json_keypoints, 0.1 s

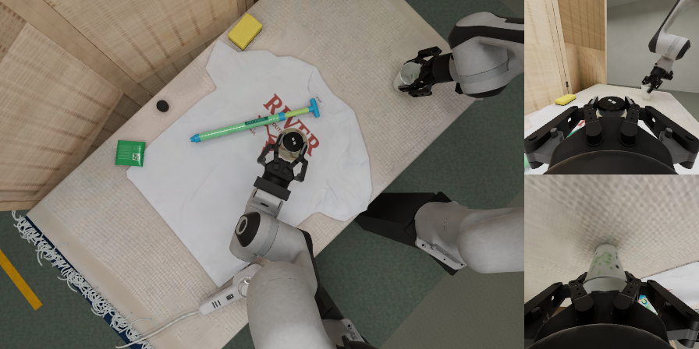R 395 -497 67, 46 26 -85, -49 87 1, 67. L 499 -94 159, 33 -94 -7, -94 -33 2, 53. Camera 469 65 1037, 3 -5 -100, -72 -69 1
{"right": {"points": [340.6, -528.1, 169.3, 416.5, -534.7, 66.8, 374.2, -458.7, 67.6]}, "left": {"points": [459.9, 19.0, 167.1, 464.6, -106.1, 159.6, 533.2, -82.4, 158.5]}}

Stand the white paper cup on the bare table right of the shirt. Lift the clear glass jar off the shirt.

{"right": {"points": [343.0, -528.8, 158.8, 420.7, -533.9, 57.7, 377.2, -458.5, 57.9]}, "left": {"points": [440.8, 7.5, 173.3, 455.9, -114.3, 162.4, 508.0, -95.1, 162.5]}}
